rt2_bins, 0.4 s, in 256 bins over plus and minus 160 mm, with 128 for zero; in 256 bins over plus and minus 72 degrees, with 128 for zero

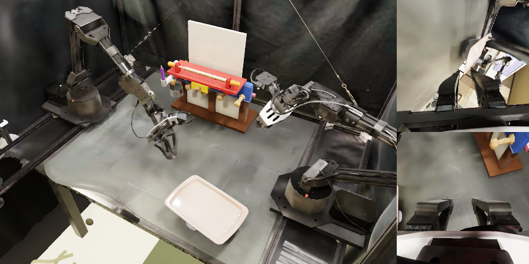R 64 -266 214, 18 55 -82, 96 -28 2, 29. L -110 -41 103, -43 -74 -52, 7 -60 80, 22. Camera -682 -461 855, 64 36 -68, 49 -87 0

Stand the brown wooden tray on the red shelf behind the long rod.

0 128 128 128 128 128 128 131 109 102 116 121 122 117 162
